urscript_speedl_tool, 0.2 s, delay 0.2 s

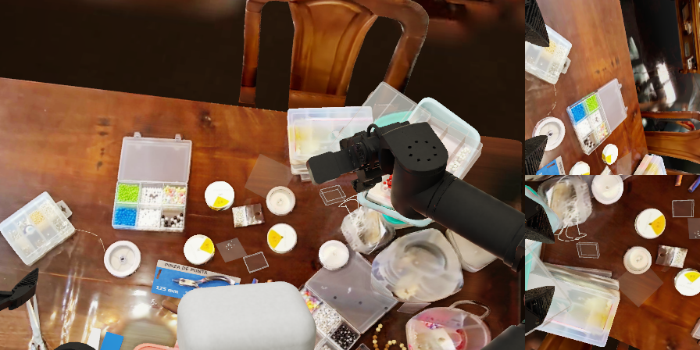R 171 1353 530, -15 96 22, -31 -26 91, 48. L -453 1345 352, 39 59 71, 88 -2 -48, 92. Camera 1565, 0 93 36, 100 0 0

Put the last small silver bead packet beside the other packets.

speedl(in_tool([-0.253, -0.056, -0.069, 0.16, 0.02, 1.43]), a=5) # right
rq_move(124) # right
speedl(in_tool([0.000, 0.000, 0.000, 0.00, 0.00, 0.00]), a=5) # left
rq_move(0) # left
